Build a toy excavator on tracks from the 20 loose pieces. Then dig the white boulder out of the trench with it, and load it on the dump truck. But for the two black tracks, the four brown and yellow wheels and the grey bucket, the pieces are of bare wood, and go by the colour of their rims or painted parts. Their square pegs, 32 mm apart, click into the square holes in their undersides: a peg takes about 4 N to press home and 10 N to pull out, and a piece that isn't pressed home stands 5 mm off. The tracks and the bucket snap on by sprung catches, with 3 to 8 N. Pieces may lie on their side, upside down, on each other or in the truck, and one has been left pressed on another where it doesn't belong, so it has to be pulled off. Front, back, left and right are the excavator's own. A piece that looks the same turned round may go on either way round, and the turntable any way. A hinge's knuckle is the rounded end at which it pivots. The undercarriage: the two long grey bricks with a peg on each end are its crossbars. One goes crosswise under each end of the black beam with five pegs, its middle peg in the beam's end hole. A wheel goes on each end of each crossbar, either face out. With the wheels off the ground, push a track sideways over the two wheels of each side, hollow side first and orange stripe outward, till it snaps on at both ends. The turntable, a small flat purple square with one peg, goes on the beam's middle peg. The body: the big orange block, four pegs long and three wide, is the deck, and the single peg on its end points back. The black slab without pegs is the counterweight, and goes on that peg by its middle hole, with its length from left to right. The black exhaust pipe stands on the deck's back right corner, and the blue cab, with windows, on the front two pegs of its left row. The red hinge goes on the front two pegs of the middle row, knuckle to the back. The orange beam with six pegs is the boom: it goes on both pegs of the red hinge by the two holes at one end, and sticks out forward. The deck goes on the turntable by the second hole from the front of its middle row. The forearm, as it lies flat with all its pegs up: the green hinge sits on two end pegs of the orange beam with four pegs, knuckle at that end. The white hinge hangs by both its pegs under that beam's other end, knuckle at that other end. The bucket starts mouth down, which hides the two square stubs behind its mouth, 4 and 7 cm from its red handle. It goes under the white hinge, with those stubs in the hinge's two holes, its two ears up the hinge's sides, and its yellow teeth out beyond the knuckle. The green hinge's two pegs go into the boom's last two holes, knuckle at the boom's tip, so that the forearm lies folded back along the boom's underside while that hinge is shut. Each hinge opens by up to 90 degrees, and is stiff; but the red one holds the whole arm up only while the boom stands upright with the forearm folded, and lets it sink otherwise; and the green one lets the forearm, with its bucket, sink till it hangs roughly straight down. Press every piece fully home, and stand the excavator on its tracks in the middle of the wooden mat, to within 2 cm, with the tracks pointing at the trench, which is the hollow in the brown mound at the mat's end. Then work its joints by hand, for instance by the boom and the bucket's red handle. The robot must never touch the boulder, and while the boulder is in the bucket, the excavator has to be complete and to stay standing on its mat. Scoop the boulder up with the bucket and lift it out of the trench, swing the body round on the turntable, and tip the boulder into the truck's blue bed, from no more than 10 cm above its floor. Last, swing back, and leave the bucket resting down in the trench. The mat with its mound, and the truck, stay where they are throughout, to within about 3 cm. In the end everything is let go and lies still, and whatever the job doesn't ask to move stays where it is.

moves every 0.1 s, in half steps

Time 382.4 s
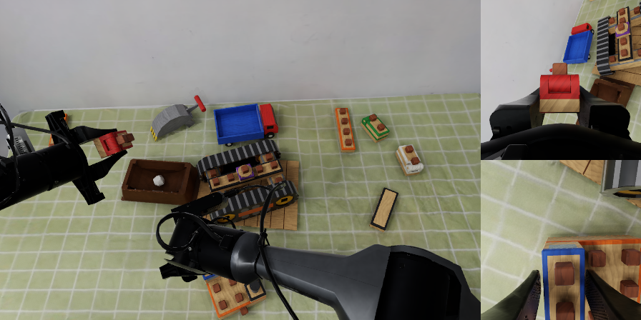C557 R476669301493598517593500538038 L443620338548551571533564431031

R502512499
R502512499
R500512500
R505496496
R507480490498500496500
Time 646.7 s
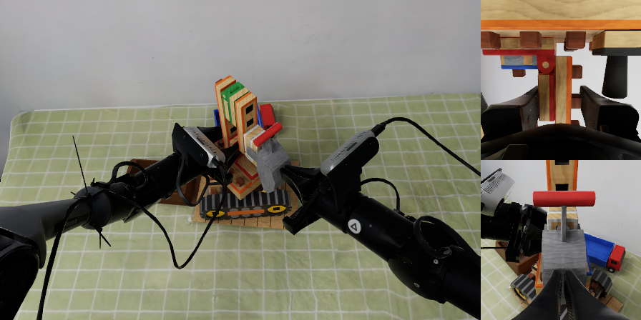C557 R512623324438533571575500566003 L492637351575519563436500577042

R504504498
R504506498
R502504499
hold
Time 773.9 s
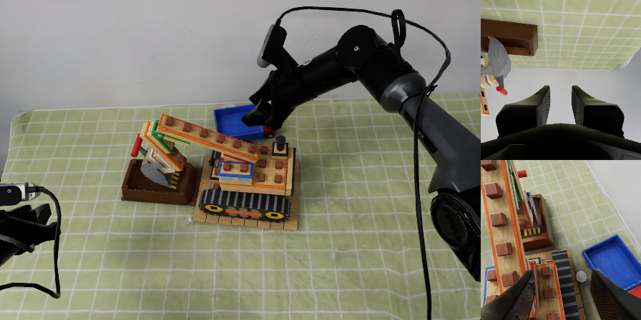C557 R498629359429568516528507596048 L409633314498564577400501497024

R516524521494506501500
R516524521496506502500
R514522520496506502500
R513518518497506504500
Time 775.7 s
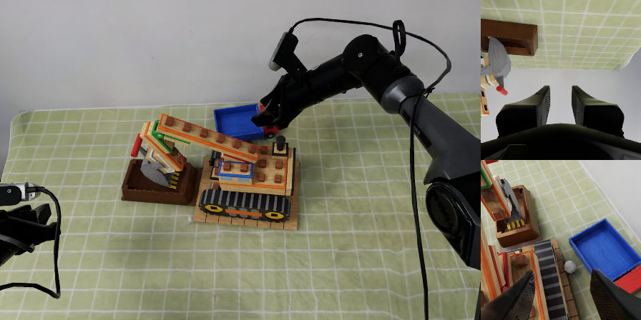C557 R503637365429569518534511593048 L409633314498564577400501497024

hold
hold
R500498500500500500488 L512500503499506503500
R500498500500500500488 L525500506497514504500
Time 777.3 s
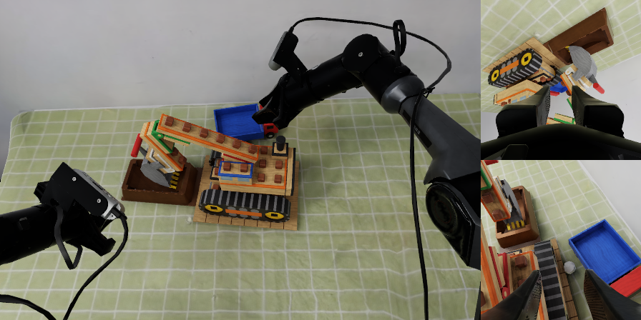C557 R503636365429568518534511594037 L442631314533574558423486562024

L564502477492544515500
L563502475492544517500
L560502472492544517500
L557502471493544519500
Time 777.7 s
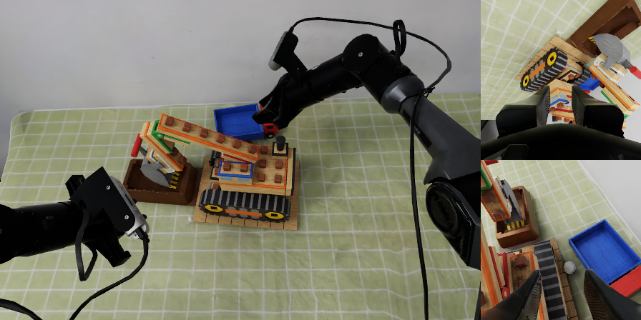C557 R503636365429568518534511594037 L454630310540579545445481582024

L553504471494544520500
L551504472495544522500
L545506473498542523500
L539506475498540525500
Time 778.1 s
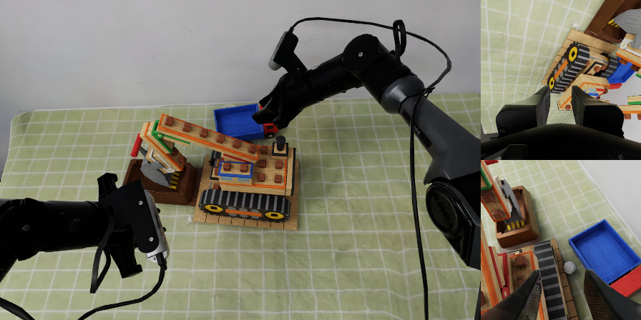C557 R503636365429568518534511594037 L462631305541584534470477593024

L534508478501540526500
L531510481502540528500
L528510485505538529500
L525510488505538531500
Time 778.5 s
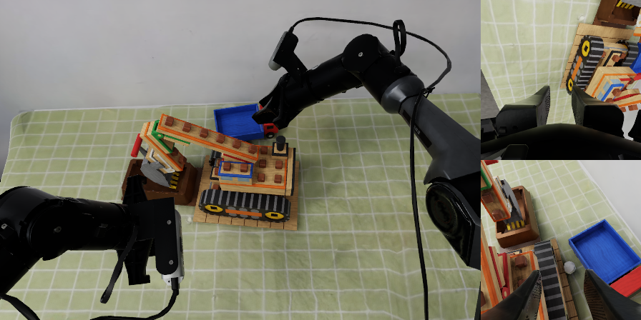C557 R503636365429568518534511594037 L468632302536589527494473596024

L522510494508536532500
L520510500510534531500
L516510506513534532500
L516510510513532533500
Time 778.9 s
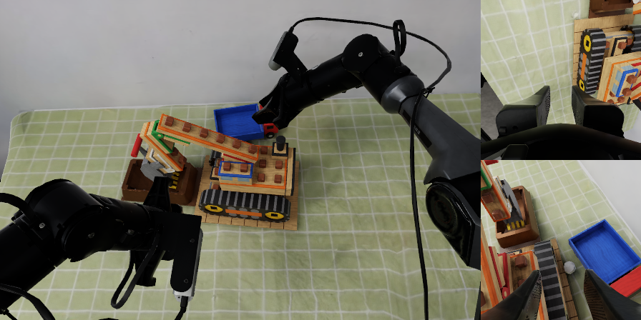C557 R503636365429568518534511594037 L472633302528592527518468593024

L515510517516532534500
L515510522519532535500
L514510529521530535500
L513508532522530534500
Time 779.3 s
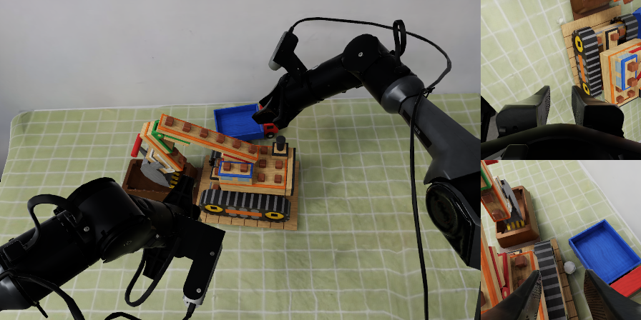C557 R503636365429568518534511594037 L475635305517593532540464584024

L515506537522530534500
L517504541525530535500
L518504544527528534500
L520504548529528533500
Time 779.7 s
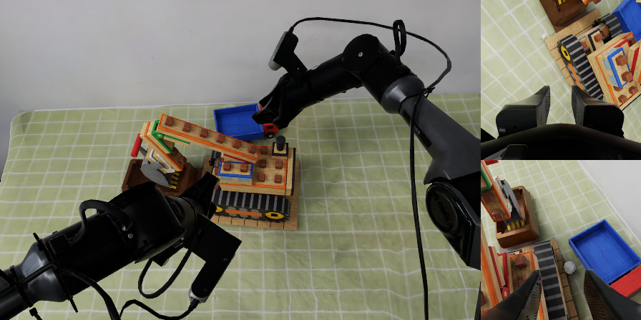C557 R503636365429568518534511594037 L477637310506591542559463572024

L522502552528528531500
L525498554530528530500
R499498489494504496500 L528498555530528530500
R499496478489510490500 L531498556530528530500
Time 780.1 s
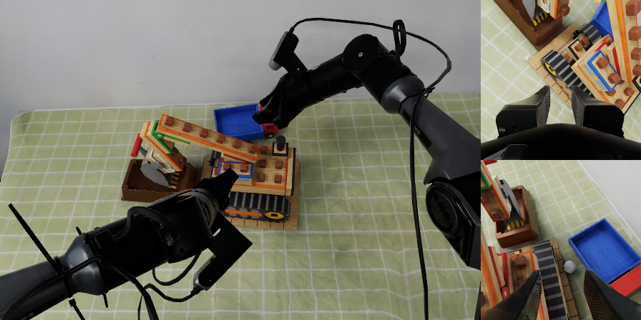C557 R504637365430569518536512593037 L480638318498584554574465557024

R501490464481518482500 L534498555530530530500
R500482453478524477500 L538496553530532530500
R505476449479530474500 L543496549530532530500
R511474453481534474500 L548494546530532530500
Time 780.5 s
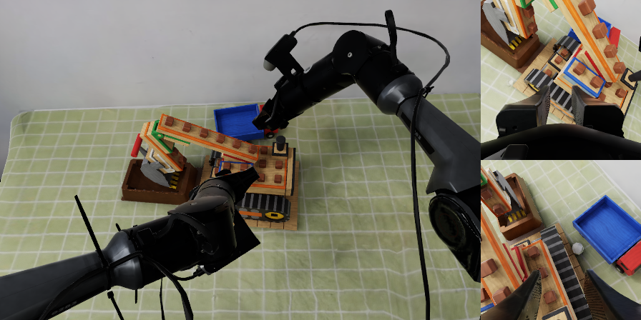C557 R504634359442579518550517585037 L485638326495575566587471540024

R519476460484538475500 L551494543529532529500
R522480466487540477500 L554494541527534529500
R524482471493542479500 L559496536527534529500
R526486475495544480500 L562496533527536529500
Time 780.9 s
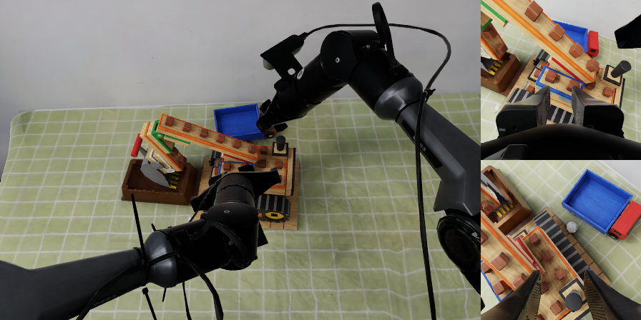C557 R507631355455587523568516572037 L491639331496567575595480523024

R528492480500546482500 L565498527526536528500
R529494482504546485500 L568498523526536528500
R527496487509546487500 L572502522526536528500
R523496493515544491500 L571504520525534526500
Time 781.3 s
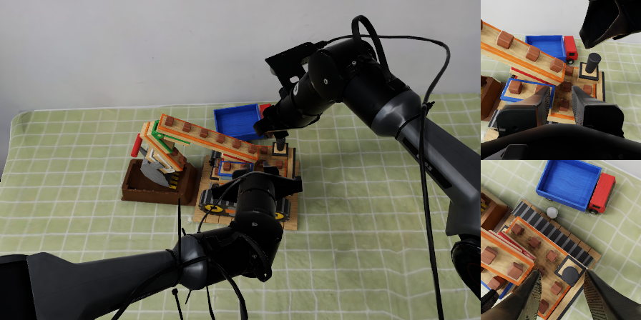C557 R512631351474591533587507549037 L502640336504556583600494500024

R515494500515530495500 L554502512519526518500
R511498499517526499500 L543506515514518511500
R509500496517524499500 L533510520510510507500
R509500496518524500500 L533512522506506504500
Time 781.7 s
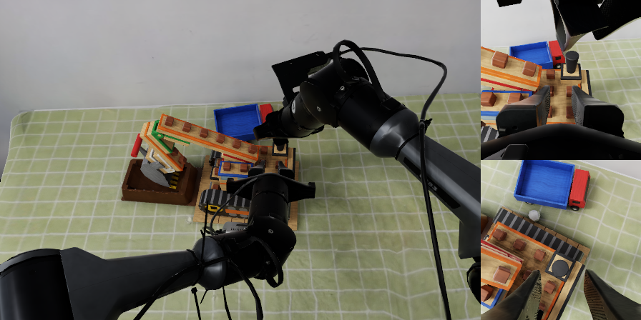C557 R515633349483589542594502534037 L508643338508552585599501490024

R504496498516516501500 L525510519505504502500
R500496496519514502500 L515502513505504502500
R498498492520514504500 L509498509
R498498490520514506500 L506494508
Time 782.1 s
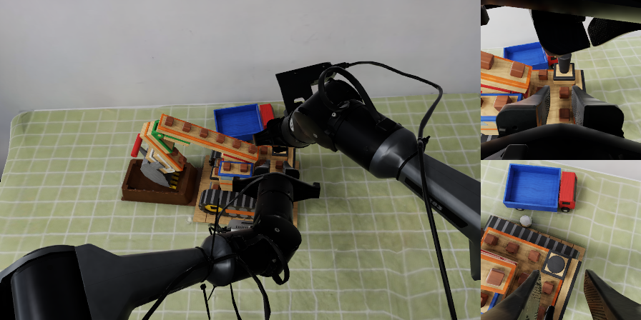C557 R516634348487586550597500525037 L510644339509551585599502488024

R497496493518510505500 L505496506
R494494492518508505500 L505496506
R493496490519506507500 L505496506
R491494491516504506500 L504496505
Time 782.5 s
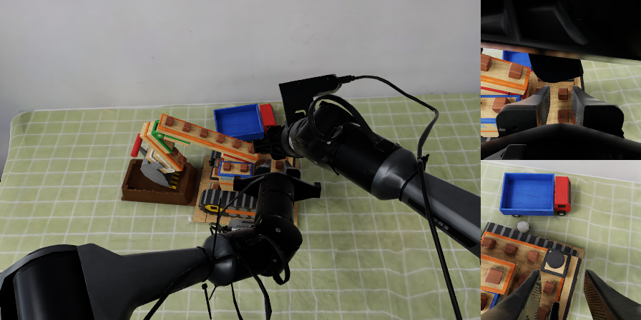C557 R516635346489582557598501518037 L511644339510550586599502488024

R491492495511500506500 L502496504
R493490499508498503500
R495490498505496502500
R495490498504496500500
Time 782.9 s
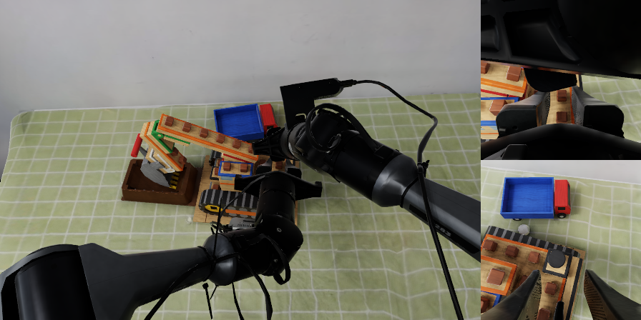C557 R515635346489580558599502517037 L511644339510550586599502487024

R495492498504494500500
R496494500504496500500
R498496501
hold
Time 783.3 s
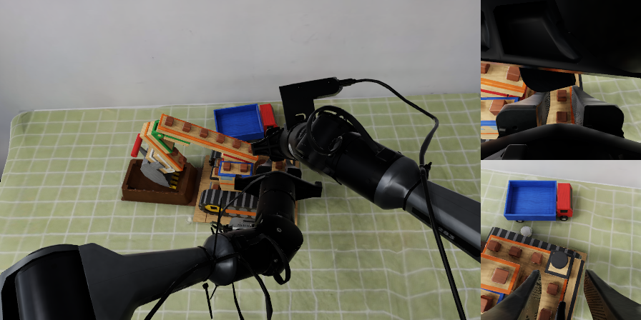C557 R515634346487579560598502518037 L511644339510550586599502487024

hold
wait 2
R498504501 L498504505500500500505
R496506502 L498506510500500500505
R495516509 L501510511
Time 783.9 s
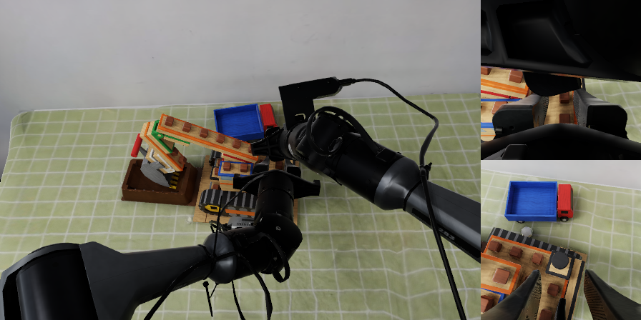C557 R514634346487579560598502519037 L510644341509550586599503488028

R496524515 L503514512
R496534520 L507516510
R497538521 L509516509
R499536521 L510514507
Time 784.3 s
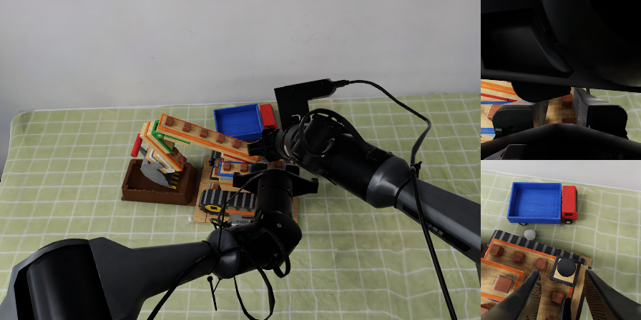C557 R513637348486578561598502520037 L510646343508549587599503489028

R502530519 L509514505
R501526517 L508514503
R501524517 L508514503
R501522517 L505514502
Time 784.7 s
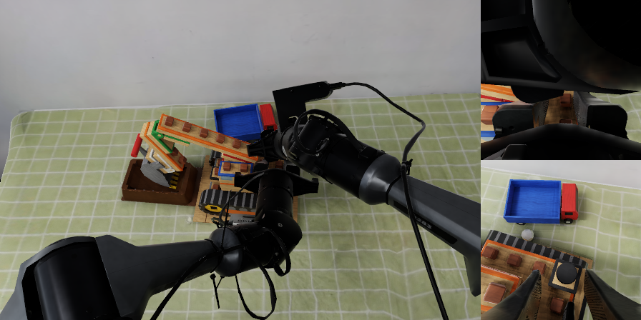C557 R513640350486579560598502520037 L511648344508549587599503489028

R501522517 L505514502
R502518514 L504510500
R501514513 L504508500
R502510510 L504506498
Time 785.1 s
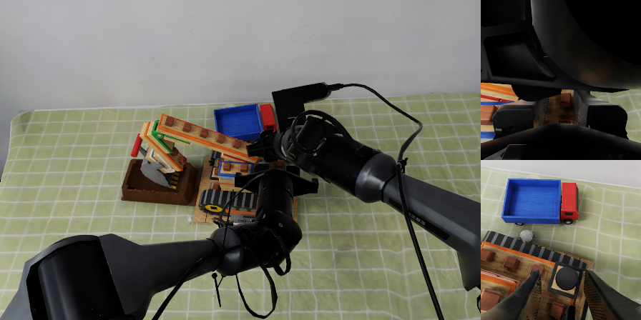C557 R512642351486579560598502520037 L511649344508549587599503489028

R502508510 L504506498
R502508510 L504504498
R502508508 L504506498
R503506505 L504506498
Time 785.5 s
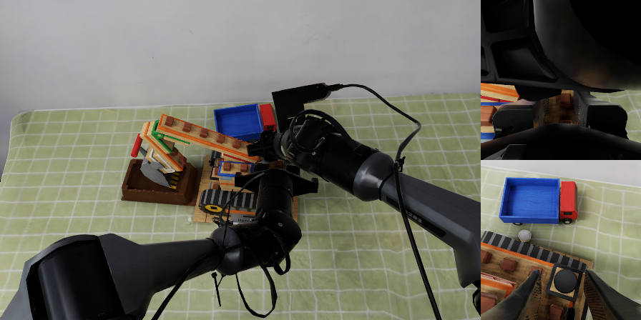C557 R513643351487579560598501519037 L511649344509549587599503488028

R500502504 L503504496
L503504496
L503504496
L501504497
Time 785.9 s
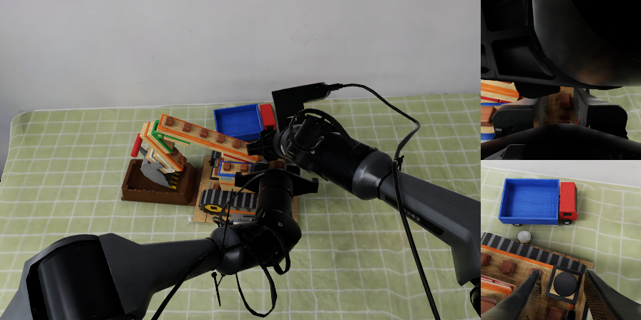C557 R513643352487579560598502519037 L511649344509549587599502488028

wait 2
R500498500 L501502497
R501498502 L500500496
R501498502500500500470 L499500498500500500472
R500500500500500500470 L499500498500500500472
R500502500498500501484 L496500500500500500486
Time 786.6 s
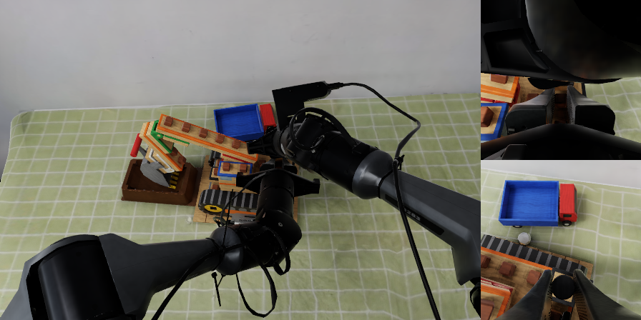C557 R513642352487579560598502519018 L512649344510549586599502487013

R500502500498500501490 L494500501500498500488
R500502500500500500490 L495500498500498500488
R499502498500500500490 L495500498500500500488
L496500500
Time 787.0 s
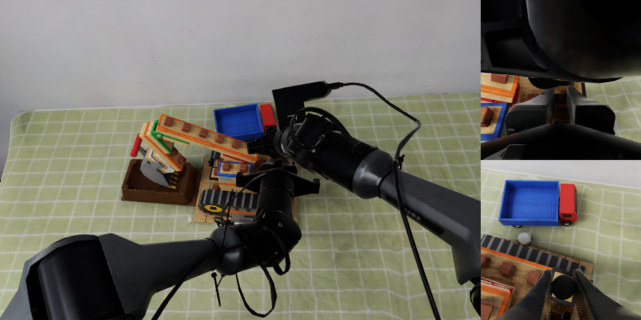C557 R513642352487579560598502519018 L512649344511549586599502487013

L496500500
hold
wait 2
R500500496500502500490 L496500497
R501500493 L496498495499502503490
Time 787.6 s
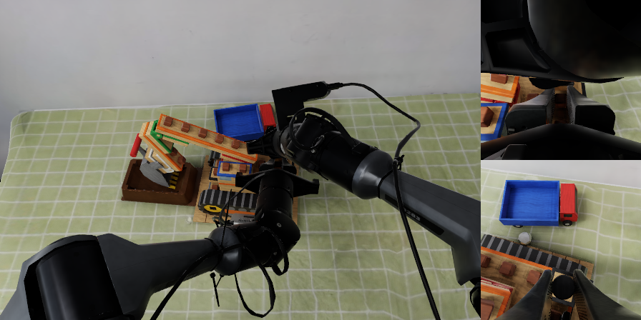C557 R512642352487579560598502519018 L511649344511549586599502487013

R502500486500506500490 L496498491500504500490
R504500480499508498490 L497498488500506500490
R506498475499512498490 L498498481500510500490
R508498470499514498490 L500496476500512500490
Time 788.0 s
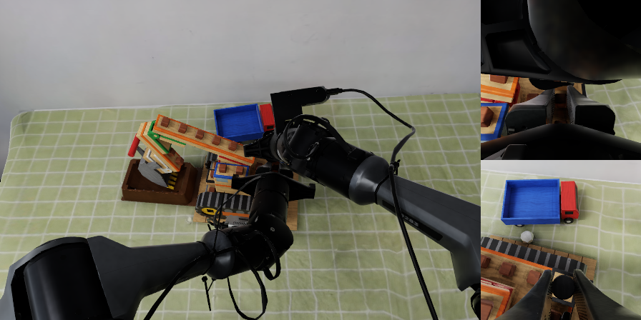C557 R511643350488578561599504515018 L510649342514550586598503483013

R512498468498516496490 L501496473499514498490
R514498469498516496490 L502496475501514497490
R515496475498512496490 L504494480501510497490
R515496475500512496490 L507494481501510497490
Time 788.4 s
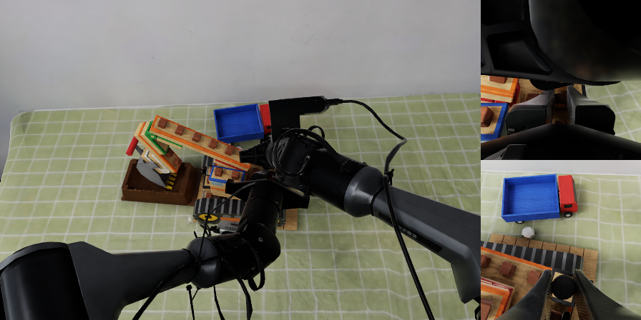C557 R510643347491578562599504509018 L508649338518550584597503477013

R513496476498512496490 L508494483501510497490
R517496479497510495490 L508494485500508496490
R518496481497510495490 L509494487500508496490
R518496481497510495490 L509494487500508496490
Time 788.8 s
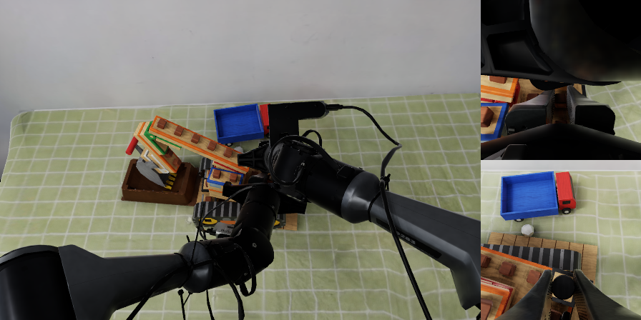C557 R510643344493578562600504506018 L508649336521550584596503473013

R517496485499508494490 L511494490500506496490
R519496489499504494490 L512494497
R518496492 L513494499
R518496492 L513494499
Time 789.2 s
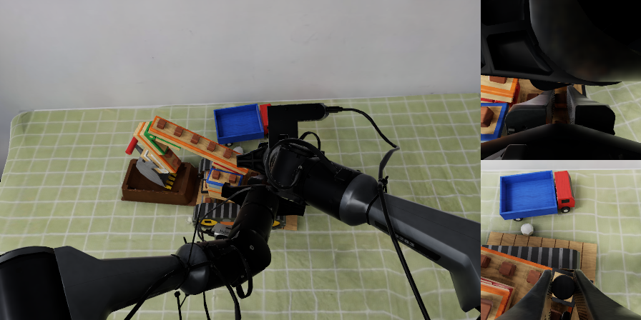C557 R510643344494578562600504504018 L508649336522550584596503472013

R518496492 L513494499
R516496492 L513494499
R513496494 L511494499
R512496497 L507494501
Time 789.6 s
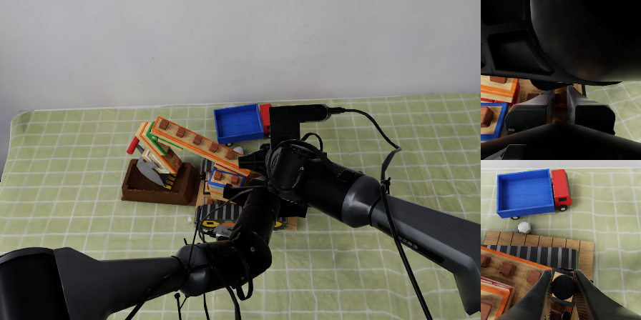C557 R511642343495579562600503504018 L509649335524550583596502471013

R508496498 L505494502
R504498500 L504496503
R503498501 L502496504
L500496504
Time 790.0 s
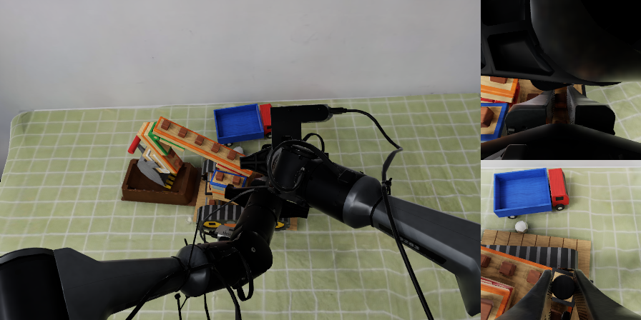C557 R512642343497579561600502503018 L510649335525551583596501471013

L500496504
L500498504
L498498505
L497498504
L497498504
L499498503
L499498503
L497498504
L497498504
L497498504
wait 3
R498494505503500501490 L498504501499498503490
R497488508 L499508498
R494476511506498504490 L497518495495500504490
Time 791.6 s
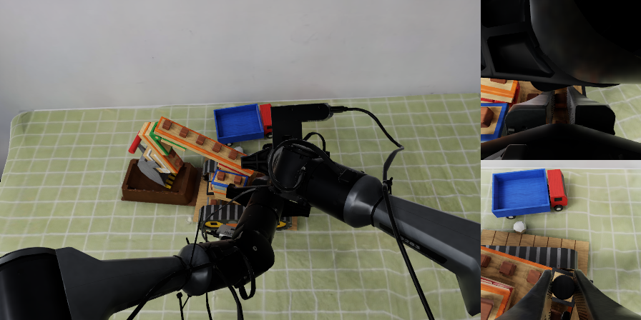C557 R512642343497579562600501504018 L510649335525550583596500471013

R491464513510498507490 L493530490492500506490
R487454515512498507490 L491538486490500507490
R486444518513496509490 L489546485488500508490
R486438518516496510490 L490550483489502510490
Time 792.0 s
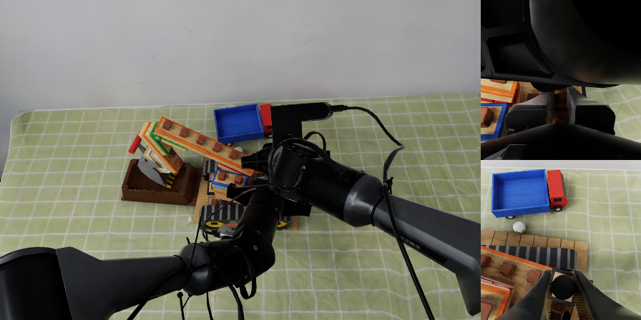C557 R512642343497579562600500504018 L510649335525550583596499471013

R485434520517496512490 L489554481487502510490
R483432521518496514490 L487558482487502510490
R483430521519496513490 L486560480485502511490
R483430521518496514490 L486558480485502511490
R485430520518498514490 L486558480485502511490
R485430520518498514490 L490550483489502510490
R483430521518498514490 L491542485491502509490
R486438518515498513490 L492532488493502508490
R489444514511498510490 L493526490494502507490
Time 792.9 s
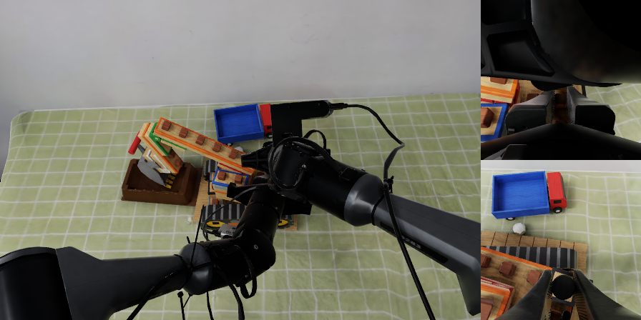C557 R512641343497578562600500504018 L511648335525550583596498472013

R491456509509500509490 L493524490495502509490
R494474505505500506490 L493518490496502506490
R496522495494502501490 L494510492497502504490
R496540491488502497490 L494508492
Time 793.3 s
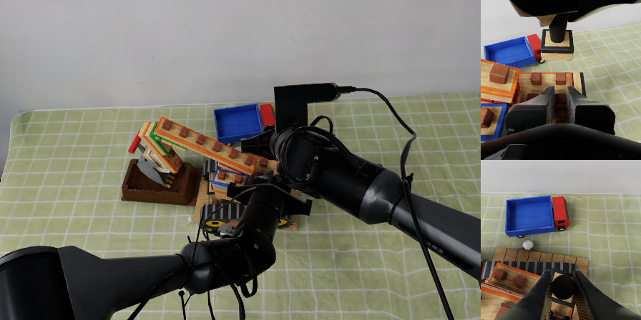C557 R512631345494574567600503505018 L510649335524551583596500472013

R497538488486504498490 L495504494501500502490
R495536485483504497490 L494498496
R494538487484504499490 L494500496
R491540491487502500490 L494500496
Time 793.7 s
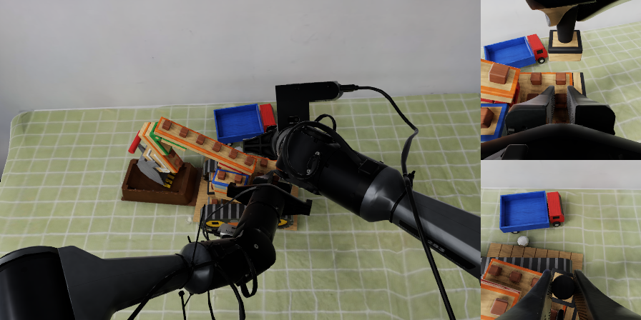C557 R514630344497576565600501504018 L510649335524550583596500472013

R488542493489502501490 L494500496
R489540494490502502490 L494500496
R489540494490502502490 L493500494
R487540495490502502490 L496500495
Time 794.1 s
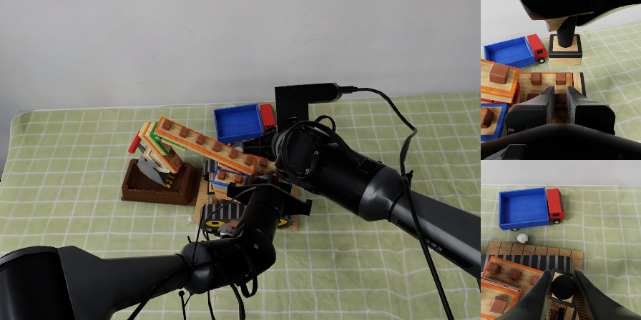C557 R513632344497577563600501504018 L510649335524550583596500472013

R489534496492502502490 L496500495
R492522497 L494500496
R495510498 L496500495
R495504498 L496500497
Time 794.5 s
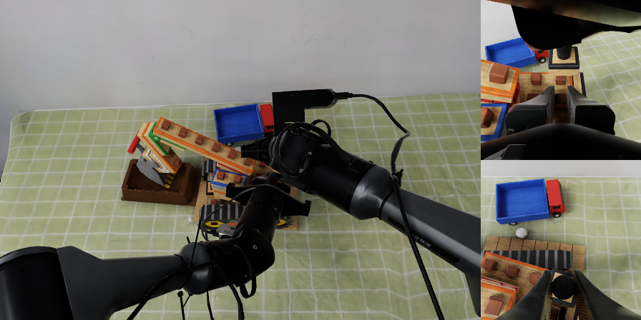C557 R513635343498579561600501503018 L510649335524551583596501471013

R497502499
R497502499
hold
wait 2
R500490504496500502490
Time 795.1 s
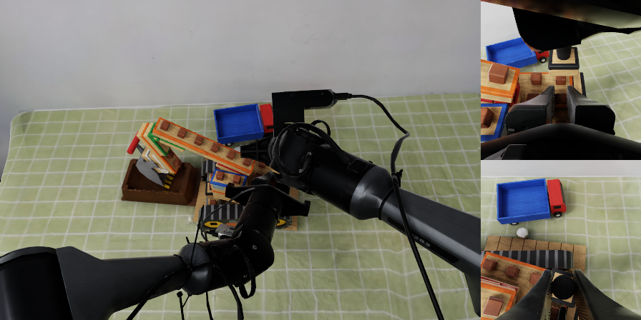C557 R512635343497579561600502503018 L510649335524551583596501472013

R499480512493500503490
R491476528486498507490
R490476540477496508490
R483492550473488513490
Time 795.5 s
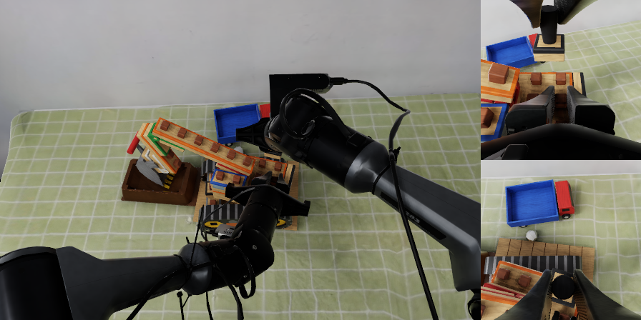C557 R510633349492584554600508504018 L510649335524551583596501472013

R475506551470482516490
R474528552476478520490
R474544552481478520490
R478544543487482519490
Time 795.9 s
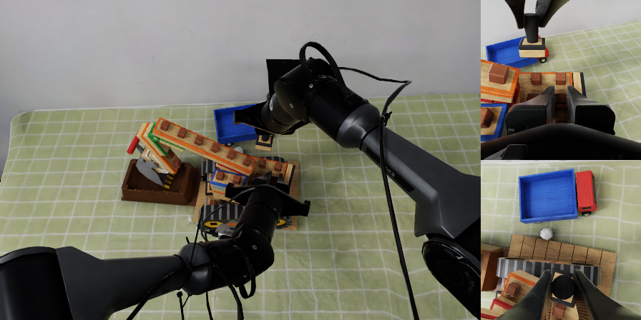C557 R506639357478589540598519511018 L510649335524551583596501472013

R481546549494486520490
R486548551499490521490
R490548553500492520490
R494554554504496518490
